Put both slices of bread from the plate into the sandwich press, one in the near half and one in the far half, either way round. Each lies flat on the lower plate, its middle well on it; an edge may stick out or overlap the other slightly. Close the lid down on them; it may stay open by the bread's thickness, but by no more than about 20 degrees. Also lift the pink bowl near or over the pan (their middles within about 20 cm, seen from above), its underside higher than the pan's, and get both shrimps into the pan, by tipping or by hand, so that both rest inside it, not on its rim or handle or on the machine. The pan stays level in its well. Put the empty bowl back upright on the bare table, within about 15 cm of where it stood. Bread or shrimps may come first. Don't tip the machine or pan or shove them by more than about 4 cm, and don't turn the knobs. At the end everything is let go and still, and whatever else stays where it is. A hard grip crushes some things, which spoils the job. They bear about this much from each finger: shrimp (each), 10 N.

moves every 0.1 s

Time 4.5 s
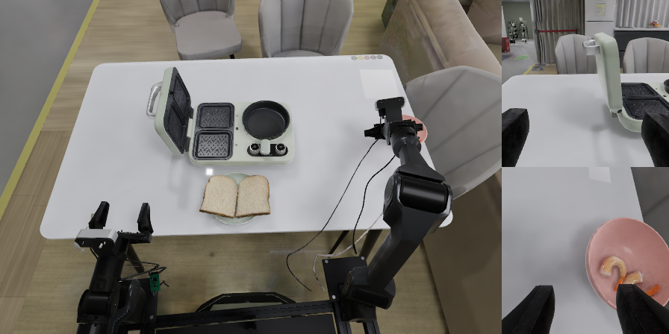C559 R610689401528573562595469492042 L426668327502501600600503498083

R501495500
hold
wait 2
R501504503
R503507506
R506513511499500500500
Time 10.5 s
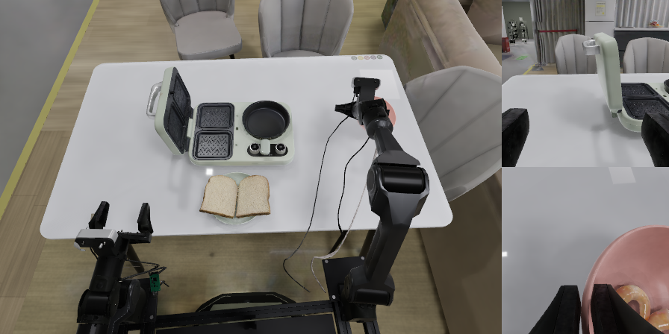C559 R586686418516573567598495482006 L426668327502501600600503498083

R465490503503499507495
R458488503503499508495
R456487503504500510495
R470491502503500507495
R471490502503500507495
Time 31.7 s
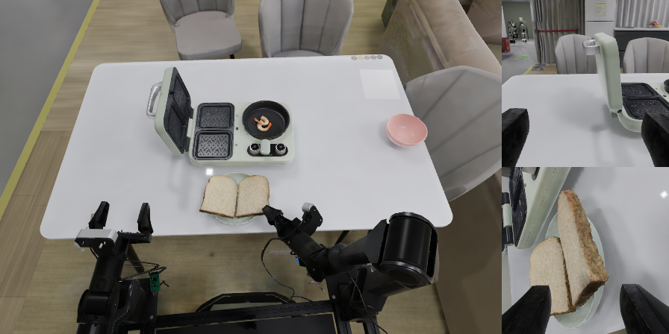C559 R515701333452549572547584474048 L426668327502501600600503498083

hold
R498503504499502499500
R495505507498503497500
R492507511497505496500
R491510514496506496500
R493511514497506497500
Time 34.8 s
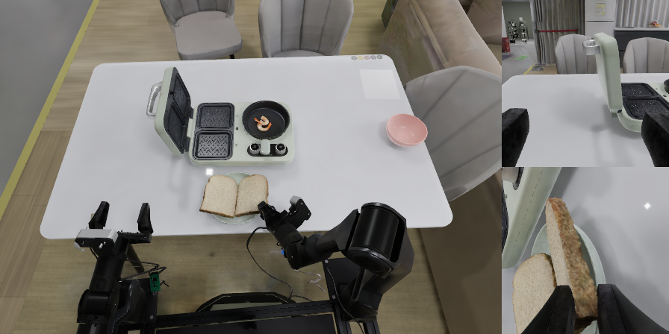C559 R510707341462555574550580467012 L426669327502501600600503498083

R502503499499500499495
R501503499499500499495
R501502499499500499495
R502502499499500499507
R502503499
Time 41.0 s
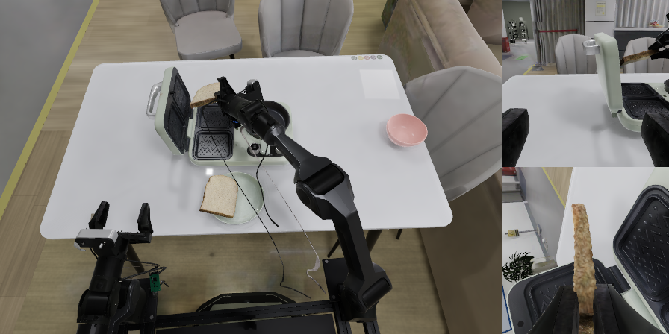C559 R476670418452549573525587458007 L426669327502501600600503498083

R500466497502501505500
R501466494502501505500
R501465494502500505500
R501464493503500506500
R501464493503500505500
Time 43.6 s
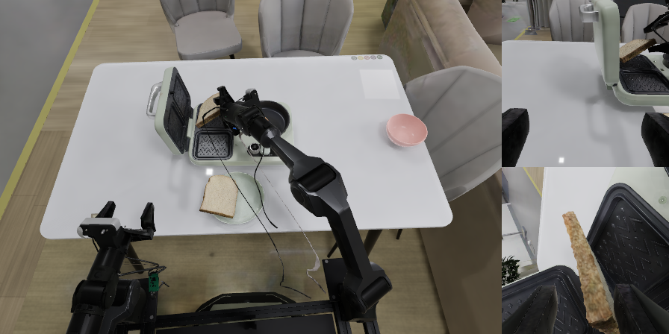C559 R475683418454556569528583451042 L427674329504524597600497496083

R506524499496500496514 L514501512480503490491
R506522498496501497507 L515503512480503490491
R509517494496500496500 L516506511480503489490
R512514489496500496500 L517508510481503489494
R516505483496500496500 L519509509481503488492
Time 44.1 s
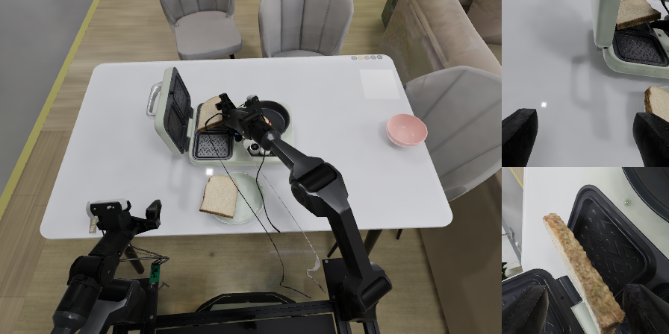C559 R477689416456561566531579447052 L432679332510550586599484498070

R519495478496500496500 L520510509481505488494
R523483478498500496500 L520509508483505488492
R526476479500501496500 L521507508484506488494
R522482484500501496500 L519502506489505489500
R525485487501501495500 L519501505490506490494
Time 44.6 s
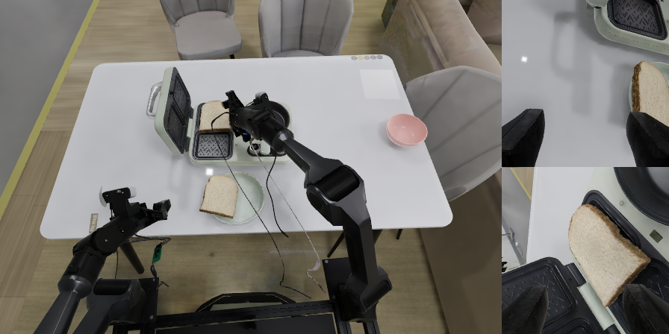C559 R484677408457561566532579448052 L438687334522568570595469500058

R529486488501501495500 L520501504490506490495
R533484488502501495500 L522502503489507488500
R525492492501500495500 L519498502492506490500
R525493493502500495500 L520498502493506489500
R528493492502501495500 L523498502492507487500
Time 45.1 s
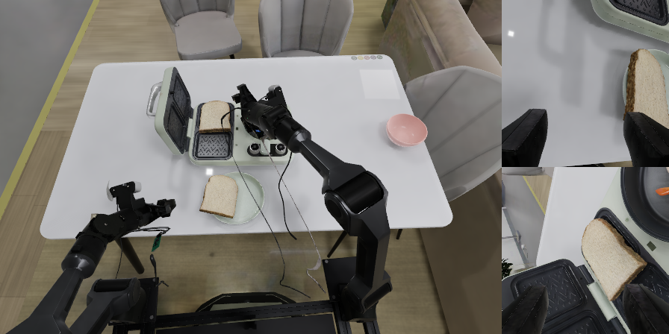C559 R494666404459558570534581453052 L441691336530574560592461502055

R533490491503501495500 L525500502490508485500
R524495495502501496500 L523495501493507487500
R525495495504501496500 L526494501492509486495
R527495493504501496500 L529495501491510483495
R528495493504501495500 L530495500491510482500
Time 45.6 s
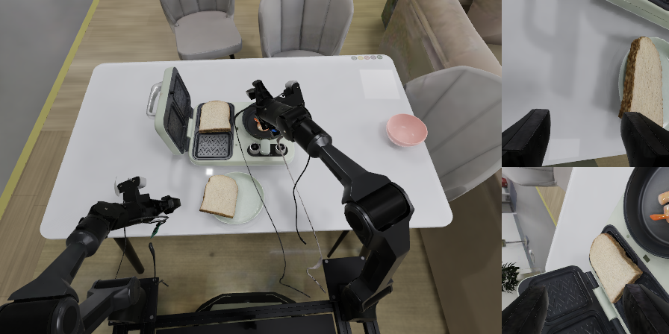C559 R505656400461553575535584458052 L444696338540578548588452505051

R527494495504501495500 L532494500491510480500
R523498496503501495500 L531491501492510479500
R519503498502501496500 L530489502493510479500
R514508500500501496500 L528485501496509482500
R511510501499500497500 L528483500497509482500
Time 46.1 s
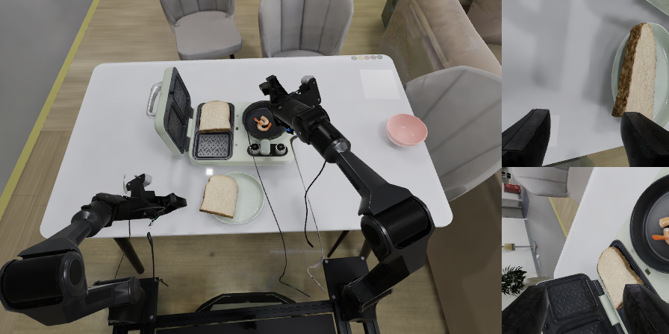C559 R513648397463548579536586464052 L448700339552578536581442508050

R510512501499500497500 L528483500497508481500
R509513501498500497500 L528482500498508481500
R508514502498501497500 L528480500498508481500
R506515503498501497500 L527478500499508482500
R506516503498501497500 L527477500499508481500
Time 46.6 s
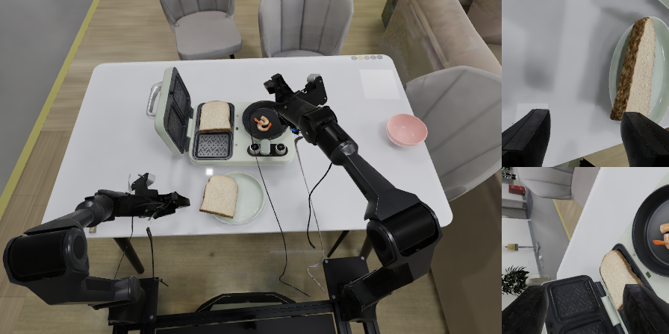C559 R516645396463546580536587467052 L450703340559575530577437510050

R507515503498501497500 L527477500499508480500
R507516504498501497500 L527476500500507480500
R505517505498501497500 L525473499501507482500
R502519506497500497500 L524471499503506484500
R501520506497500497500 L523470498503506485500
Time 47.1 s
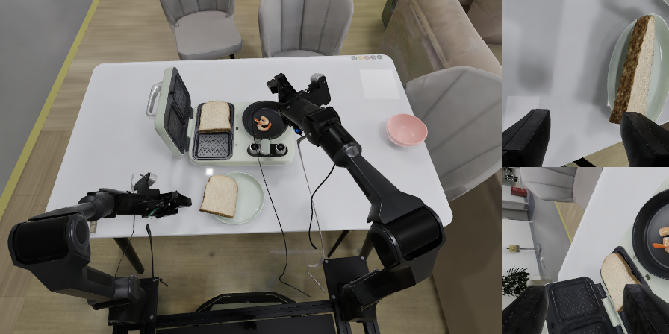C559 R518644395464546581537587467052 L451705341563573527573433511050

R501520506497500497500 L523470498503506485500
R501520506497501498500 L523470498503506486500
R500518506497500498500 L521473496502506487500
R500515504497500498500 L518478493502506489500
R500509502 L516483492500505490500
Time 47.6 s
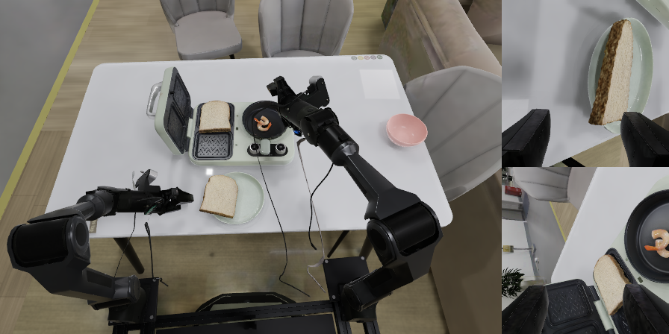C559 R518648396465548580538586466052 L454700342568568528569428508050

R500504501 L513487492500505492500
L510491493499504494500
L506495495499503496500
L503497497
L501499499
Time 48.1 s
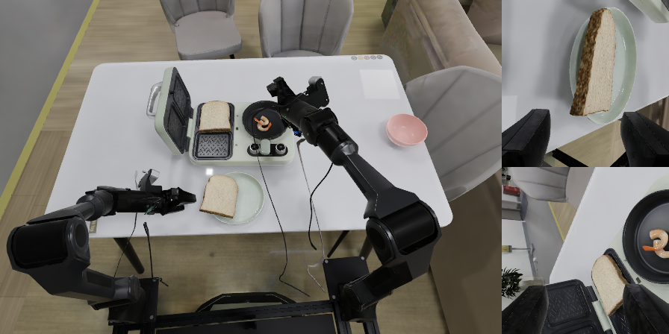C559 R518649396465549580539585465052 L457698341573564525565424506050

hold
hold
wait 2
L504504500498502500500
L508507500497505500500
L514512500495509500500
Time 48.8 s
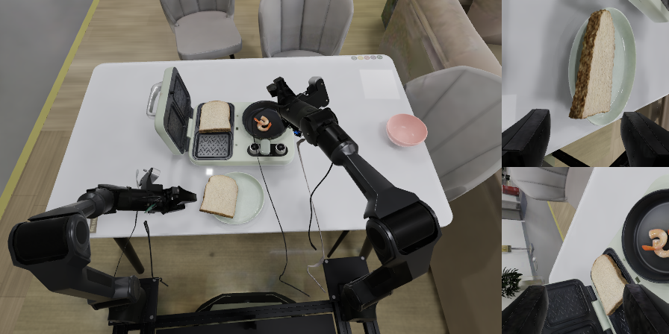C559 R518649396465549580539585465052 L458698342573564523565424505050

L520515499493512500500
L522516498492512500500
L522517496492512500500
L520516495493510500500
L518514495494509500500
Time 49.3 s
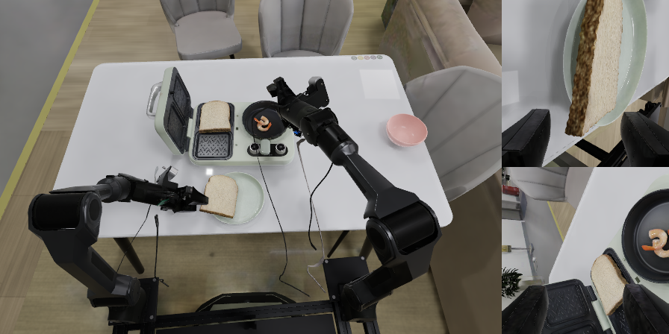C559 R518649396465549580539585465052 L465705342576565506565424502050

L514510495496506500500
L512508495497505500500
L508505495498504500500
L505502496
L503500497499501500495
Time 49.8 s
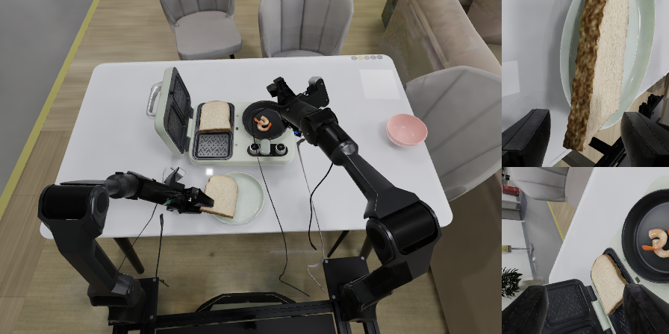C559 R518649396465549580539585465052 L468707341576565500565424501049

L502500497499501500495
L502500497499501500494
L502500497499501500494
L502500497500501500494
L501500497500501500494
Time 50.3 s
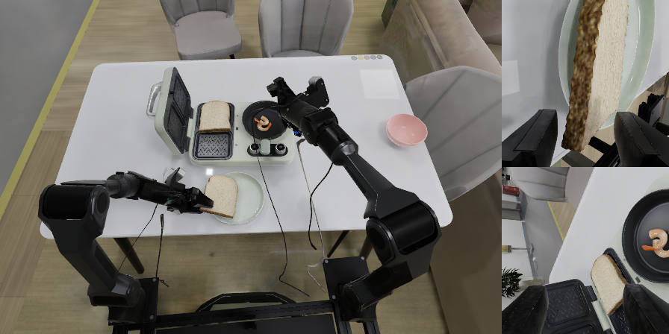C559 R518649396465549580539585465052 L468707341576565500565424502039

L501500498500501500494
L500500498500501500494
L500500498500500500494
L500500499500500500494
L500500500500500500494
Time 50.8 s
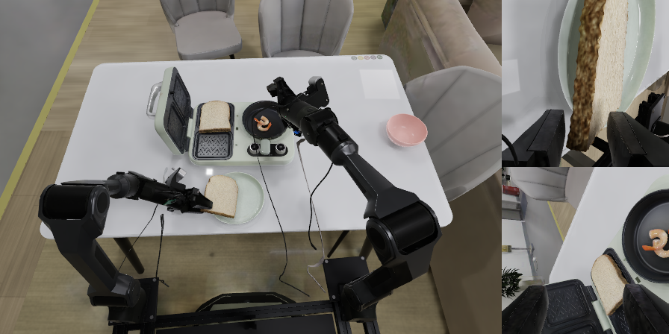C559 R518649396465549580539585465052 L469707341576565499565424501028

L500500499500500500494
L500500500500500500494
L500500499500500500494
L500500500500500500494
L500500500500500500494
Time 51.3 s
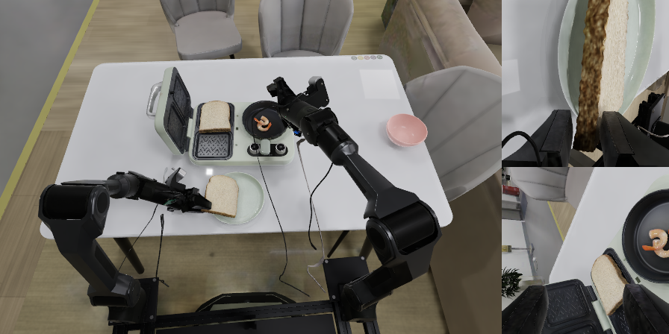C559 R518649396465549580539585465052 L469707341576565499565424501018

L500500500500500500494
L500500500500500500494
L500500500500500500494
L500500500500500500495
L499501501500500500495
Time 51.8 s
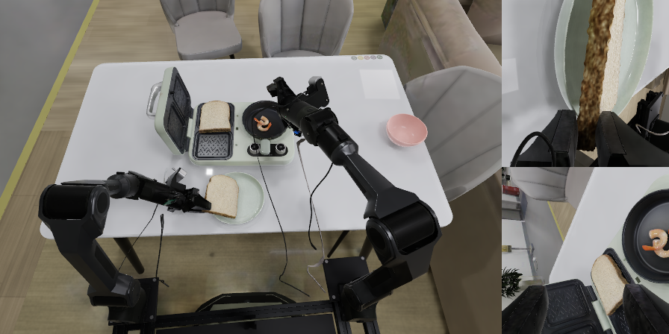C559 R518649396465549580539585465052 L469707341577564499564423501011

L499501501500499500495
L499501501500499500495
L499501501500499500495
L499501501500499500495
L499501501500499500495
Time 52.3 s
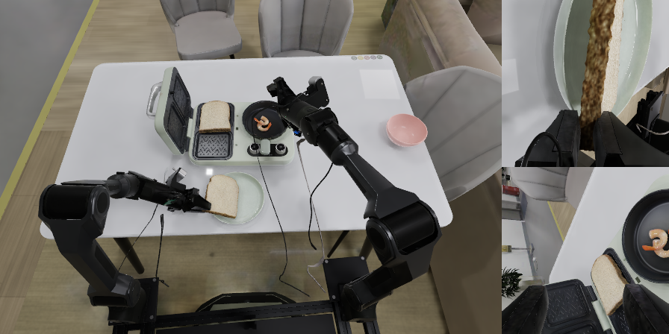C559 R518649396465549580539585465052 L469707341577564499564423500008

L499495501502499501507
L499489502504499501500
L500480503508499500500
L500472503512500500500
L500465504515500500500
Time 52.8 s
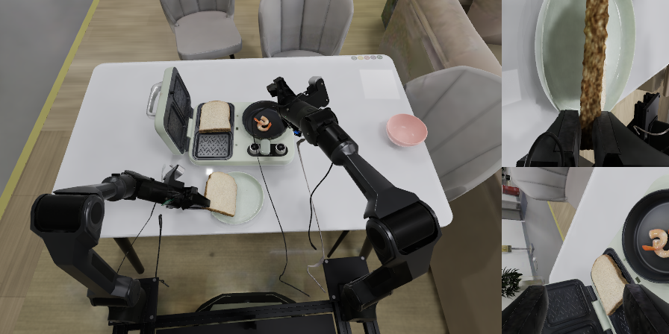C559 R518649396465549580539585465052 L469701341577564505564424494007

L501461506517500500500
L502464506516501500500
L502468506514501500500
L502480505509501500500
L502488504506500500500
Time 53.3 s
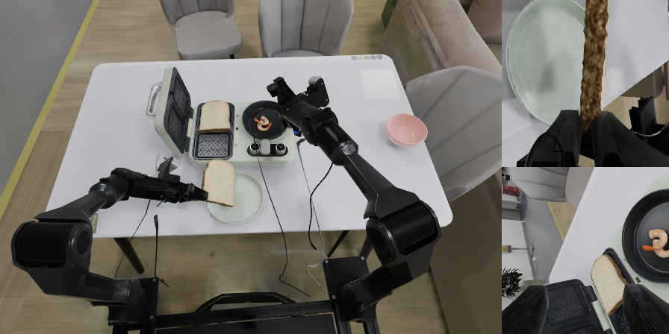C559 R518649396465549580539585465052 L469690342576563515565426480007

L502492504503500499500
L502494505
L502495505
L502494504
L502495504
L502496504
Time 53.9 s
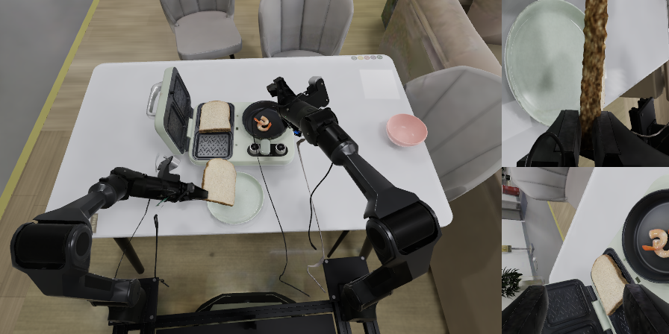C559 R518649396465549580539585465052 L469689343576563515564426479007

L501496503
L501497502
hold
hold
hold
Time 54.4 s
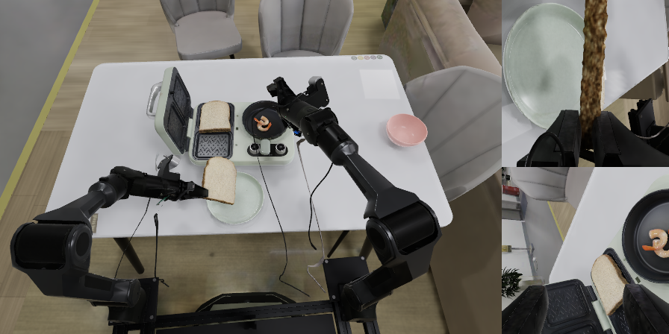C559 R518649396465549580539585465052 L470688343577562516564426479007

hold
L503497504500496500504
L505495508499492499500
L507492515498485499500
L507491521497480498500
L507491525496476498500
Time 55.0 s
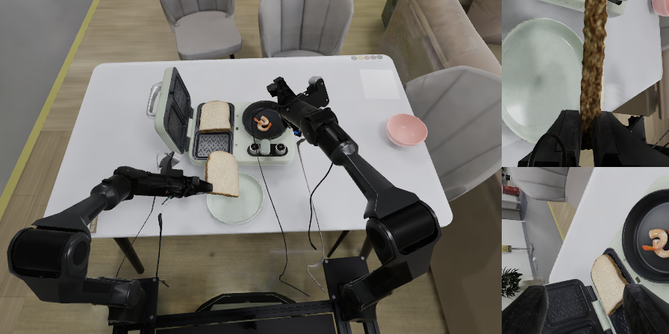C559 R518649396465549580539585465052 L473685346576561523564425486006

L507490527495474498500
L506490528495473498500
L505490530496472498500
L503489532497472498500
L502489533497471498500
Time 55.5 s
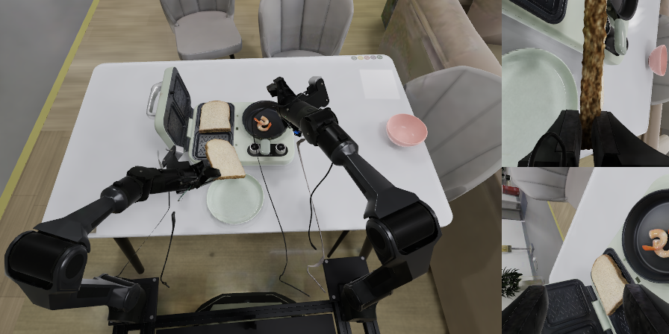C559 R518649396465549580539585465052 L478682355568560542561422512006

L500489533498471498500
L499489533499471498500
L497490533501471498500
L496491534502471499500
L495492533502472499500
